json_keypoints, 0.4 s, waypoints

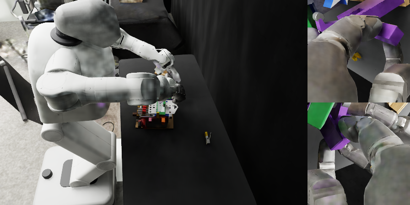R 477 94 131, -17 51 -84, -94 16 29, 15, tips -42 -83 194, -41 -106 195, -24 -78 97, -5 -82 91, 16 -87 80. L 480 143 89, -32 -58 -75, 90 7 -43, 9, tips -41 85 192, -41 103 193, -25 77 99, -5 79 94, 14 83 85. Camera 259 -829 1058, 8 68 -73, 99 -12 0
{"right": {"points": [497.3, 32.4, 232.0, 493.0, 90.9, 125.8, 460.0, 96.6, 136.1], "thumb": [-42.3, -83.1, 194.3], "index": [-41.4, -105.8, 195.4], "middle": [-24.3, -77.8, 96.6], "ring": [-4.5, -81.7, 91.4], "little": [16.2, -87.3, 80.5]}, "left": {"points": [518.4, 212.7, 179.1, 493.3, 144.4, 82.5, 466.9, 142.4, 95.3], "thumb": [-40.6, 85.5, 191.8], "index": [-41.4, 103.1, 192.6], "middle": [-25.3, 76.8, 99.4], "ring": [-5.3, 79.2, 94.0], "little": [13.7, 82.8, 84.6]}}

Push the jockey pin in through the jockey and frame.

{"right": {"points": [497.3, 32.4, 232.0, 486.0, 92.1, 128.1, 467.1, 95.4, 133.9], "thumb": [-42.3, -82.9, 194.4], "index": [-41.3, -105.6, 195.3], "little": [16.2, -87.4, 80.4]}, "left": {"points": [517.8, 211.0, 178.8, 488.5, 142.2, 84.4, 470.5, 140.9, 93.1], "thumb": [-40.7, 85.2, 192.0], "index": [-41.3, 103.0, 192.5]}}
